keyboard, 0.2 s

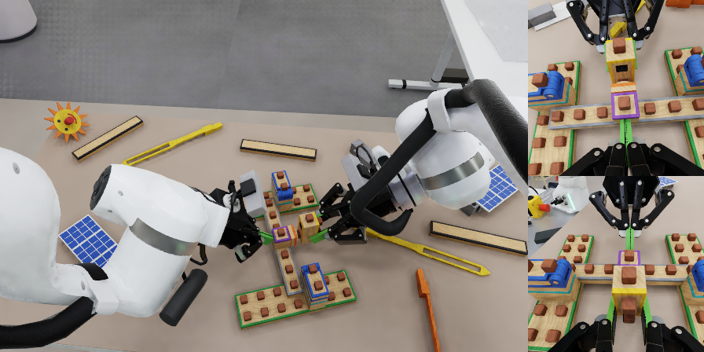R 102 687 423, -84 51 -19, -23 -1 97, 31. L 3 683 401, 69 70 16, 23 0 -97, 0. Camera 738, 0 77 64, 100 0 0

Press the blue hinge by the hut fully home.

R> a1 x31
